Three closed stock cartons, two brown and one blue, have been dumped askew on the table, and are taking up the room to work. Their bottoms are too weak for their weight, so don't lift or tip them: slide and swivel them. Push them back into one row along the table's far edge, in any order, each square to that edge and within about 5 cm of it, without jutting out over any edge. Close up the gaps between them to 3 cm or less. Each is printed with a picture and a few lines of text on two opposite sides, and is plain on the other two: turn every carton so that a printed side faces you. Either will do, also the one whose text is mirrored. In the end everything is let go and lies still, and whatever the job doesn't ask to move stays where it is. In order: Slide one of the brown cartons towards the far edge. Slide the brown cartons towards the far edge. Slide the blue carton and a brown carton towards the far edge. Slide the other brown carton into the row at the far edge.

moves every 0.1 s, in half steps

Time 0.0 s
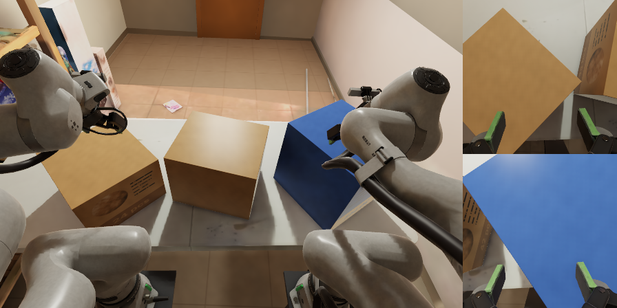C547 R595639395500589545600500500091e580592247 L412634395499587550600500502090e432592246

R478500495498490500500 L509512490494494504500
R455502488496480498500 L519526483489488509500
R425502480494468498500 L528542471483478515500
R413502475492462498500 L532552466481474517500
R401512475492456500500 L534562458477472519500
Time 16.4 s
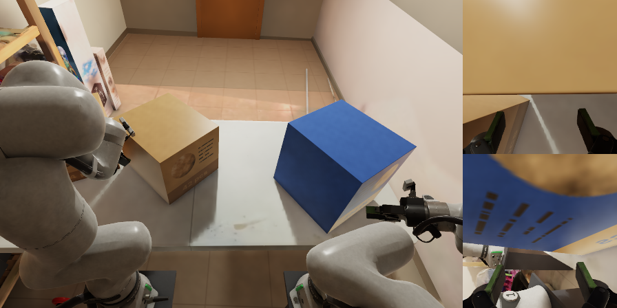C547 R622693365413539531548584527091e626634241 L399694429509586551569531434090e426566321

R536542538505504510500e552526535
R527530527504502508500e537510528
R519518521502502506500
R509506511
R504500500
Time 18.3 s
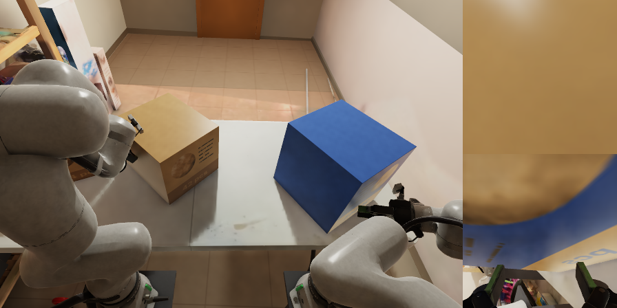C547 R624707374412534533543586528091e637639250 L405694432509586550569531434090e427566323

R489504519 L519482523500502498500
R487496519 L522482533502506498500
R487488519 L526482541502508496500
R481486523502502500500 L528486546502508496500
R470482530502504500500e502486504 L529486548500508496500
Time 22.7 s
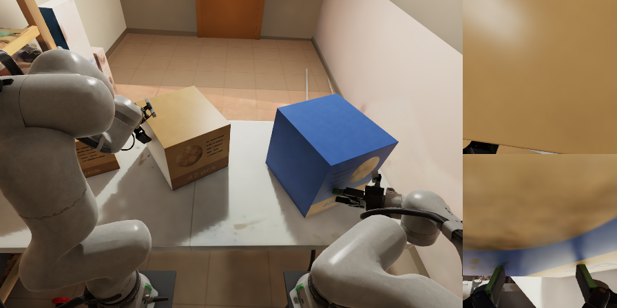C547 R607705391418535546548585520091e639637252 L417691459523584548551532420090e423571339

R470484538502508502500 L538486534500508496500
R500500500500500500500 L500500500500500500500
R500500500500500500500 L500500500500500500500
R504500504
L506496506
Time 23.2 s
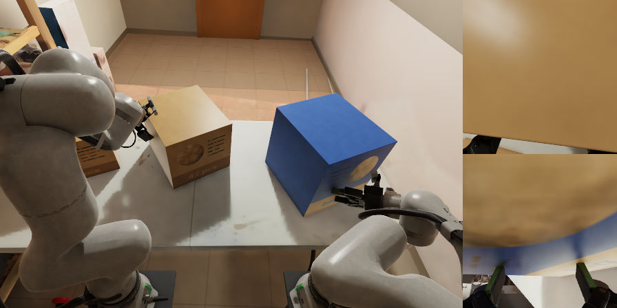C547 R606705391419536547549585519091e639637252 L419691461525584548549532419090e422572340

R506500496
hold
hold
hold
hold
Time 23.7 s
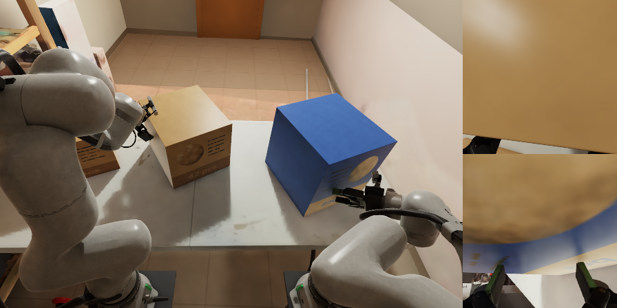C547 R607705391419536547549585519091e639637251 L419691461525584548549532419090e422572340

R498494506502500502500 L494508498
R495490512504502504500 L490516497500502496500
R493488518 L492522502
R491488520 L498518506502502496500
R487486523 L510506509
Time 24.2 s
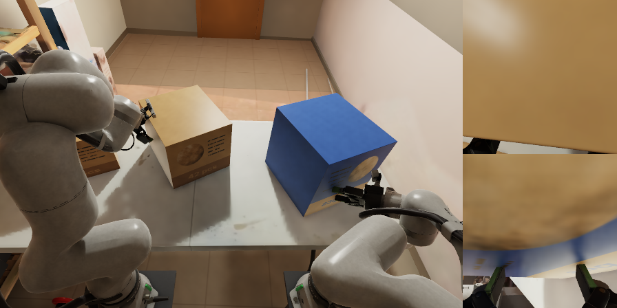C547 R606704392419534548548586520091e639638252 L418695462528584547549530418090e421573343

R480484529502504500500 L514496507
R476484533502506502500 L514488507
R476484533502506502500 L516486507
R479486527 L520484509
R481488527 L525482513502502498500
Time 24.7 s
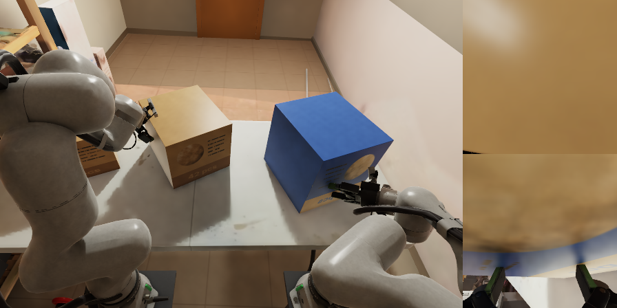C547 R603703396420534550548586519091e640638253 L419694463527584547548531418090e421573343

R483488525502504500500 L529480520502506496500
R485488523 L533482524502506496500
R487490519 L535486526502506496500
R491492516 L535488526502506496500
R491492514 L537488526500508496500
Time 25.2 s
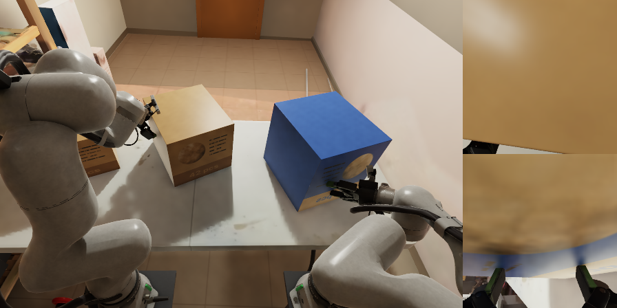C547 R602702397421534551549585518091e641638254 L422692467529583547545532416090e421574345

R491492514 L539486528500508496500
R491492514 L541486528500508496500
R491492512 L543486528500508496500
R491492512 L543488528500508496500
R491492512 L542488530500508496500
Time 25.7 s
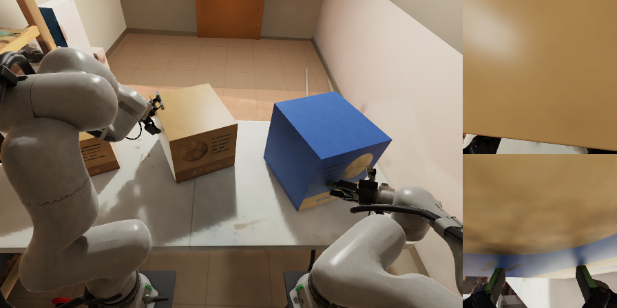C547 R602702397421534551549585518091e641638254 L427691472533583545539531414090e420576348

R491492512 L543490528502508496500
R491492512 L545490528500508494500
R491492512 L545490526500508494500
R491492512 L547492527500508496500
R491492512 L545492524500508496500
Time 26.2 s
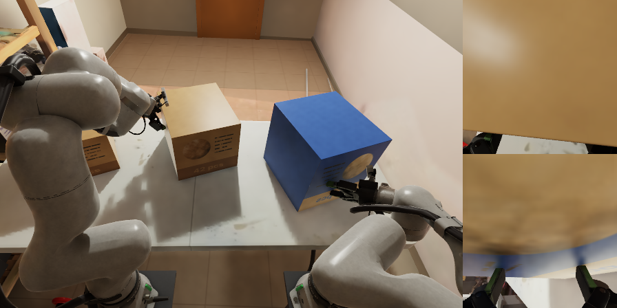C547 R602702397421534551549585518091e641638254 L433690478536583543534531411090e420578352

R491492512 L545492522500508496500
R491492512 L545492522500508496500
R491492512 L545492522500508496500
R491492512 L547492523500508496500
R491492512 L547492523500508496500e513510517
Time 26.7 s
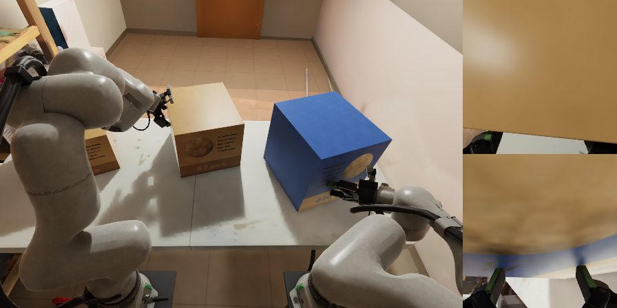C547 R602702397421534551549585518091e641638254 L438689483539582541529531410090e420581355

R491492512 L545492520500508496500
R491492512e507496510 L547492519500508494500
R491492512e507496510 L545492518500508494500
R491492512 L543492518500508496500
R491492512 L545492518500508496500
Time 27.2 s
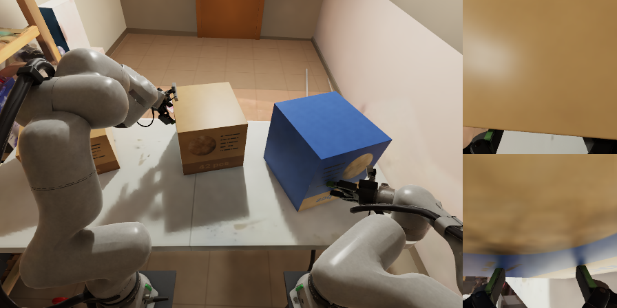C547 R602702397421534551549585518091e641637254 L444689487543582539523531408090e421583359

R491492512 L547492519500508496500
R491492512 L545492516500508496500
R491492512 L545492516500506496500
R491492512 L547492515498506496500
R491492512 L547492515498508496500
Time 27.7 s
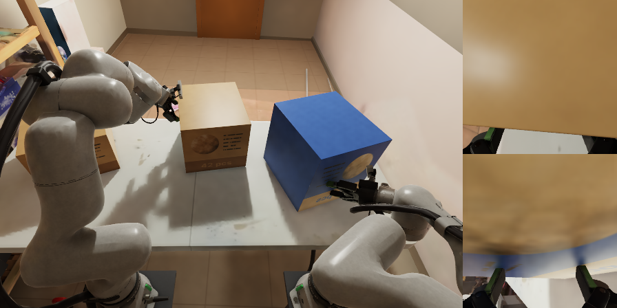C547 R602702397421534551549585518091e641637254 L449688491545582536518531407090e422586362

R491492512 L547492515500508496500
R491492512 L543494514500506496500
R491492512 L543494512500506496500
R491492512 L545494512498508494500
R491492512 L547492513498508494500
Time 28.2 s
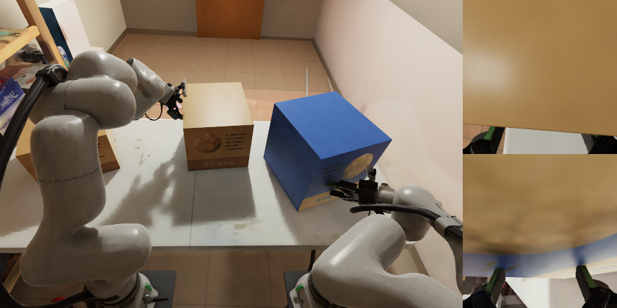C547 R602702397421534551549585518091e641637254 L455688495548581534514531406090e423589365

R491492512 L547492513500508496500
R491492512 L547492511500506496500
R491492512 L548492509498506496500
R491492512 L545492510498506496500
R491492512 L545492510500506496500
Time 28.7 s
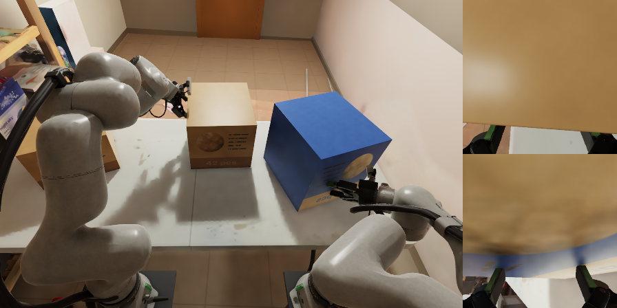C547 R602702397421534551549585518091e641637254 L460688498550581531509531405090e424592368

R491492512 L544492508500506496500
R491492512 L544492508500508496500
R491492512 L546492508498508496500
R491492512 L546494508498506494500
R491492512 L538494504498504496500
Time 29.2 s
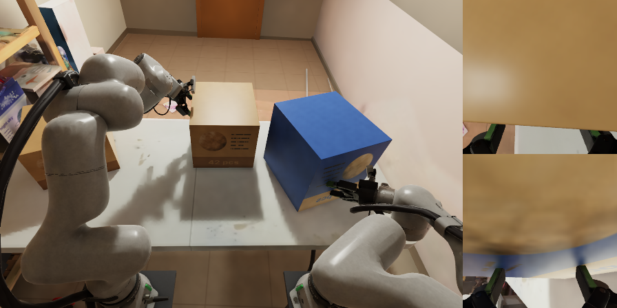C547 R602702397421534551549585518091e641637254 L465687500552581529505531405090e425595370

R491492512 L534494502
R491492512 L536494502500504496500
R491492512 L540492504500506496500
R491492512 L540492504500506496500
R491492512 L540492502498504496500
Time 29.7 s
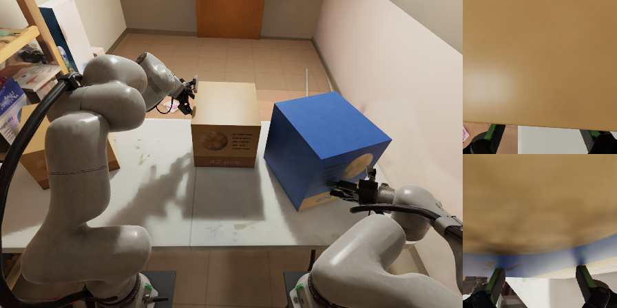C547 R602702397421534551549585518091e641637254 L468687501552581528502531405090e425596372

R491492512 L532494500
R491492512 L530494500
R491492512 L528494500500504496500
R491492512 L528494500
R491492512 L526494499
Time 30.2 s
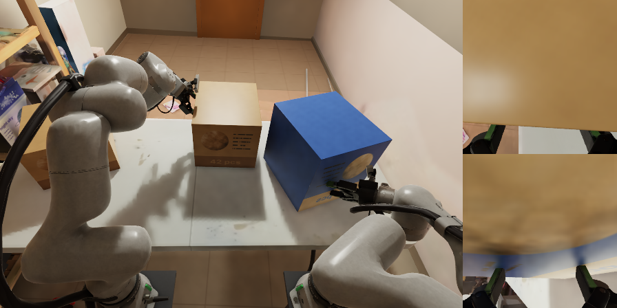C547 R602702397421534551549585518091e641637254 L469687502553580527501531405090e425597372

R491492512 L524494497
R491492512 L524494497
R491492512 L524494497
R491492512 L524494497
R491492512 L524494497
R491492512 L524494497
R491492512 L524494497
R491492512 L524494497
R491492512 L524494497
R491492512 L524494497
R491492512 L524494497
R489492515 L506496496
R485490519 L486500495500500498500
R481490525502504502500 L461492484500498500500
R478488529 L439484477500496504500
R478488529 L434476470502494504500
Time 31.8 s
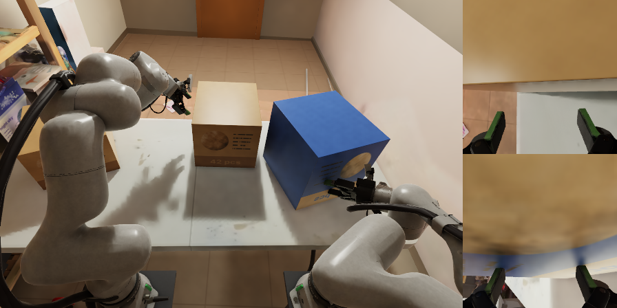C547 R600702399422534552549586517091e642637255 L460685499551581528503531405090e423594369

R483488527502504502500 L440480471502496504500
R485488525 L453490475
R485488525 L451486477500498502500
R486488527502504500500 L445482475500496502500
R486488527 L449482475
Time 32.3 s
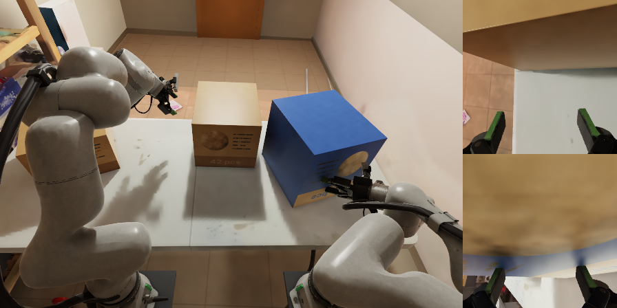C547 R598701402422534553549586516091e643637257 L445681493548583530506531405090e420587363

R486488527 L451484475500498502500
R487488525502504500500 L447486477
R489488525 L449486477502498502500
R487488525502506500500 L449484473
R489488525 L449484475500498500500
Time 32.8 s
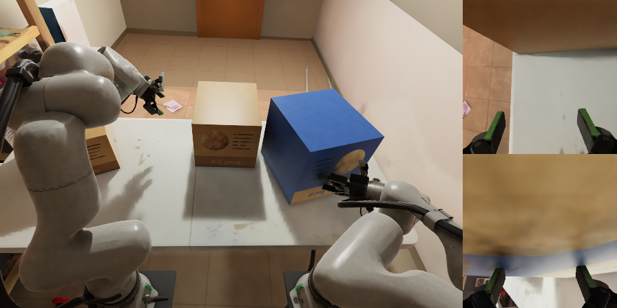C547 R595701404424535554549586515091e645637259 L431678488545583531507532405090e417583357

R489488525 L451486477
R489488525502504502500 L449484477500498500500
R488486527 L449484475
R489486525 L451486477502498502500
R488486527504504500500 L449484475
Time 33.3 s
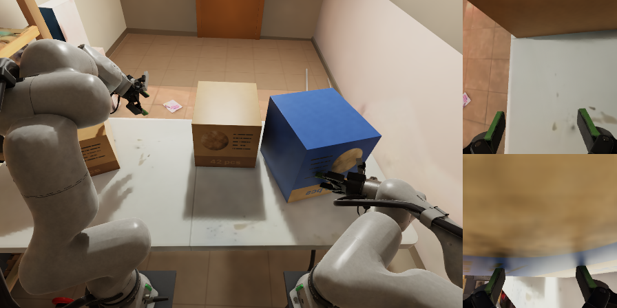C547 R593700406424535555550586514091e646637261 L417674483544584533509532406090e414580352

R488486527504506500500 L449486475500498500500
R488486527502506500500 L449488475
R489486525 L449486477500498500500
R491488526 L449486477
R491488526 L453488477
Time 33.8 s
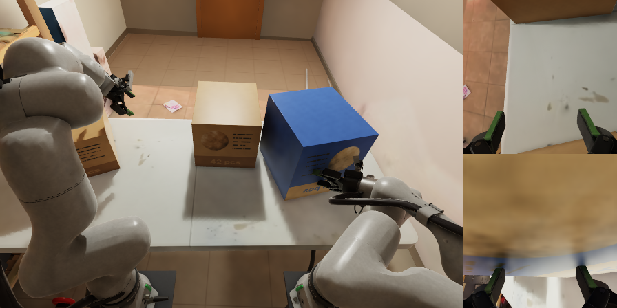C547 R591700409425535557550586513091e648637263 L402671477542584533511532406090e412578349

R490486528504504502500 L449488475500498500500
R490486528504506502500 L447488477
R493486526504506502500 L451488477
R491486526 L449488475500498500500
R490486528 L447488479
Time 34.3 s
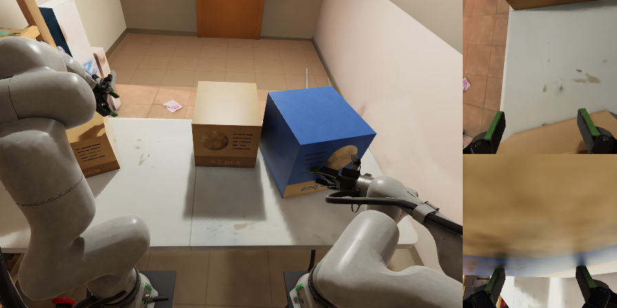C547 R589699411426534558550586512091e650637266 L388669471541585534513532406090e409577346

R490484528502504500500 L451490477
R490484530 L447490475500498502500
R490484528 L445490477
R493486526502504500500 L451490479
R493486526 L449492477502498502500
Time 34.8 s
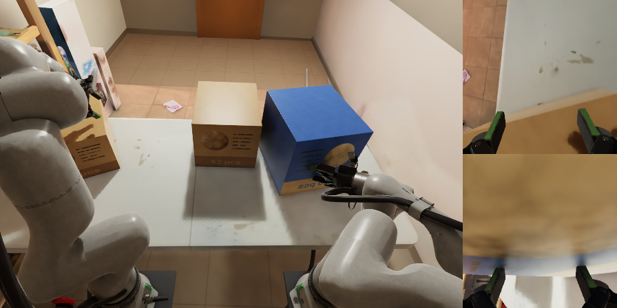C547 R587699414427535559550586511091e652637269 L373666466539585535515532406090e406576344

R492486528502506500500 L445492479
R495486526 L451494479502498502500
R493486526 L449492477500498502500
R495486526 L445492479500498504500
R495486526504504500500 L449494479500498504500
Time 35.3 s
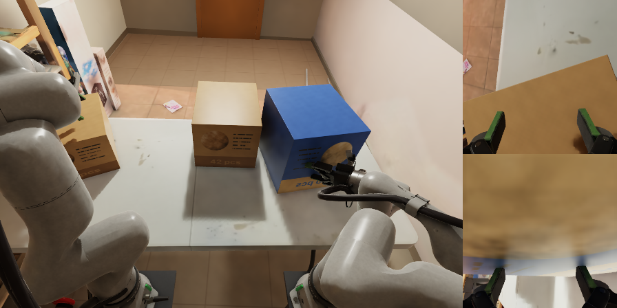C547 R585698417428535560550586510091e653636273 L358665460535586537517533407090e404576342

R494486528 L449494479502498502500
R492486530504506500500 L445494481502498504500
R494486528 L447494481502498504500
R492486528 L449494481502498504500
R494486528 L445496481502496504500
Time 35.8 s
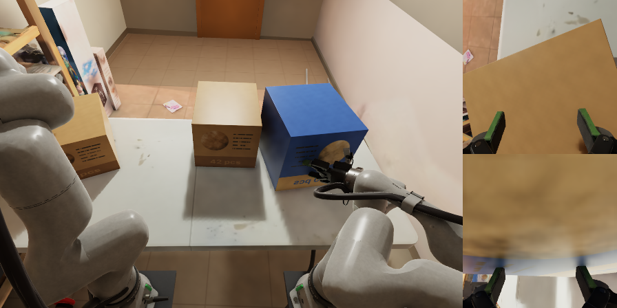C547 R584697419429534562550586510091e655636276 L344664455530587539519535408090e401577341

R495486526502504500500 L447498479502496504500
R494484528 L447498479502498504500
R494484530 L445494481502496506500
R496486528502504500500 L445496481502496506500
R496486528502506500500 L449498481502498506500
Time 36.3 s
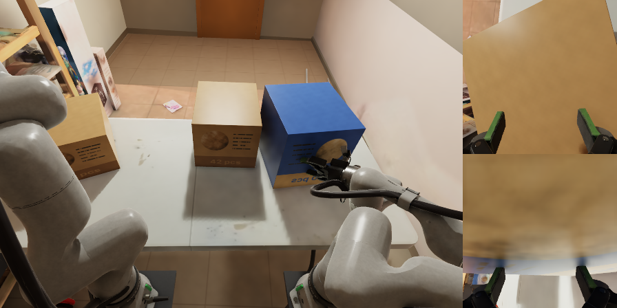C547 R582697422430535562550586509091e656636280 L329663449524588541521537409090e397578340

R496486528502506500500 L445500483502496506500
R497486526e509510523 L445498483502496506500
R496486528 L447502479502496506500
R496484530504504500500 L445502481502496506500
R496484530504506500500 L447502481502496506500
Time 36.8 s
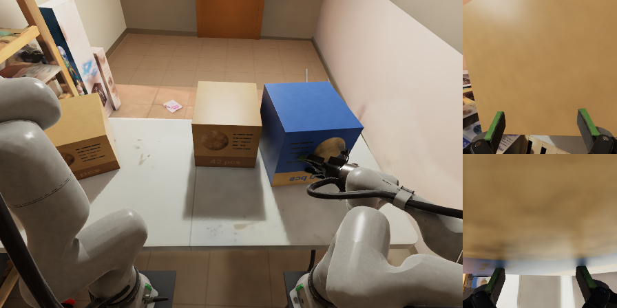C547 R580696424431535563551586507091e657636284 L314663443517589543523539411090e394580340

R496484530504506500500 L445504483504496504500
R496486530 L445506483504496506500
R499486526 L447508483504496506500
R498486528 L449514485504494506500
R496484530504506500500 L445516487504494506500
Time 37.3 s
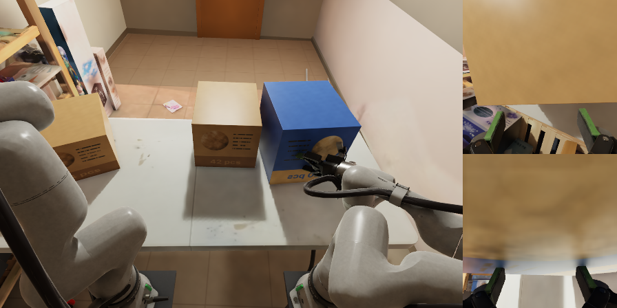C547 R578696427432535565551586507091e659636288 L300666439510588546525542413090e389583341

R498484530504506500500 L451518485504496506500
R496484530502506500500 L458530490504494504500
R498486528 L462542494506492504500
R498486528 L466544494504494504500e474516497
R498484530 L478548503504496500500e470520496
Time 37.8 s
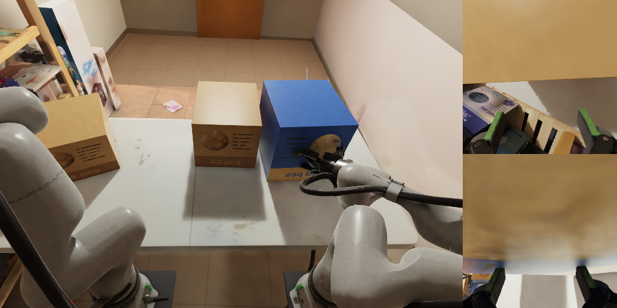C547 R577695430433535566551586506091e659635293 L289676436504587548528545416090e383587343

R498484532504506500500 L489552513504496496500
R500484530504506500500 L493552516504496496500
R500484530504506498500 L495552526504498494500
R500486530 L500548530505500488500
R500486530 L498546528505502488500
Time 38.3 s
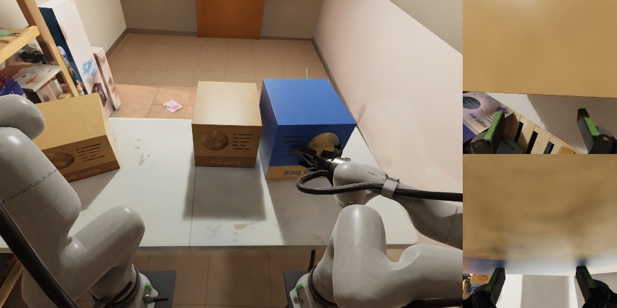C547 R575695433435535567551586505091e660634298 L288691441509586550533545417090e377595346

R498484532 L496546534505502488500
R498484534504506500500 L500542540503502486500
R500484530504506500500 L498530532503502490500e468544504
R500484532502506500500 L494526528503502490500e466548502
R500484532 L497520526503502486500
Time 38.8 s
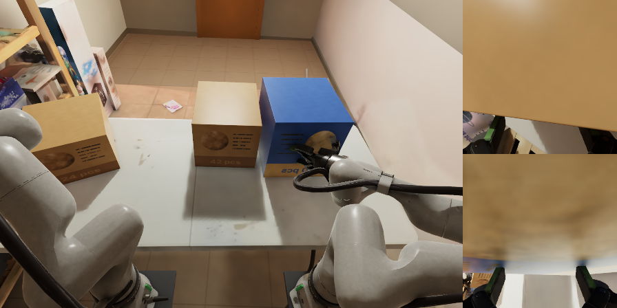C547 R573694436436535568551586504091e660633303 L288701448518583552537543418090e369607349

R498484536502506500500 L496524530501502488500
R498482538504506498500 L494522528500502492500
R498482538504506498500 L497502512
R498482536504506500500 L498492502
R500482538504506500500 L500496498
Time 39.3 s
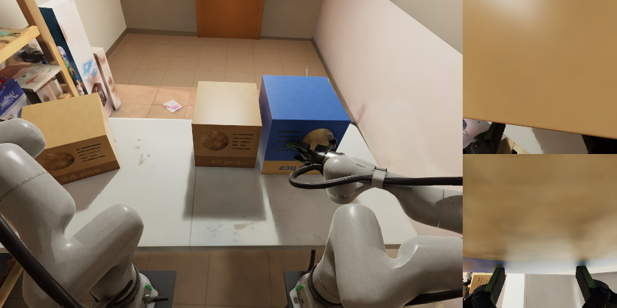C547 R571693440438535570551586502091e660631310 L287704452523582552538541417090e365616351

R500482538504506500500
R500482538504506500500
R500482538504506498500
R500482538504506498500
R500482540502506500500
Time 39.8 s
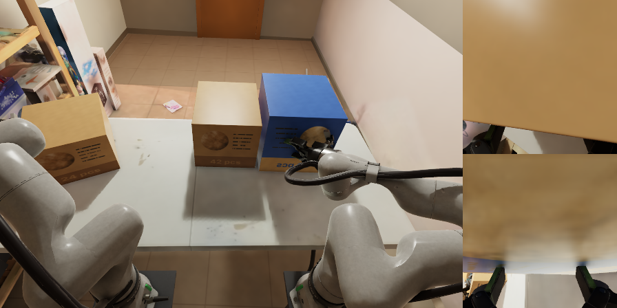C547 R569692444439536571551586501091e659630317 L288704452523582552538541417090e365616351

R500482540502506500500
R502482538504506500500
R504482536504506498500
R504482536504506498500
R504482532504504500500
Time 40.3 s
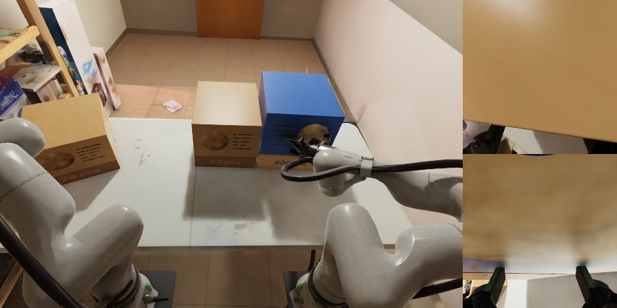C547 R567692448441536572551586500091e658628322 L288704452523582552538541417090e365616351

R506482530504504500500
R509484517504504500500
R510484509504504500500
R510484503504504500500
R508486496
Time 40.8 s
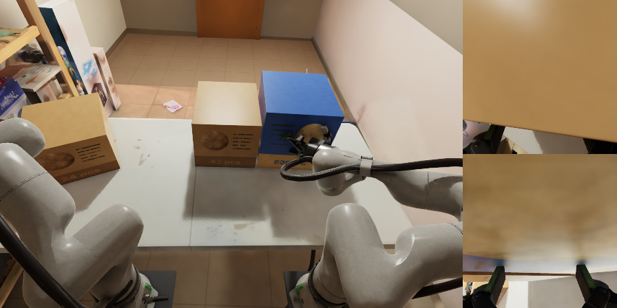C547 R568691448441535573551586499091e658628323 L288704452523582552538541417090e365616351

R506490492
R505494490
R501500488 Le494500492
R500500492 Le494500492
hold
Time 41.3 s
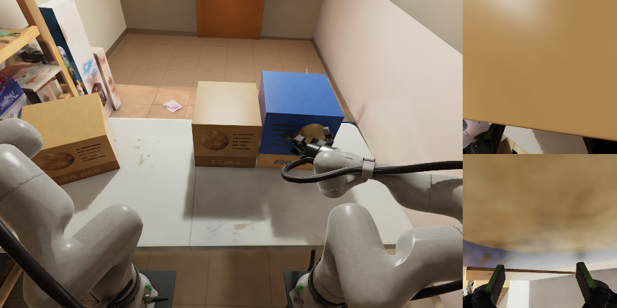C547 R568690446442534574551586500091e658628320 L287704452523582552538542417090e365616350

hold
L502500504
hold
hold
hold
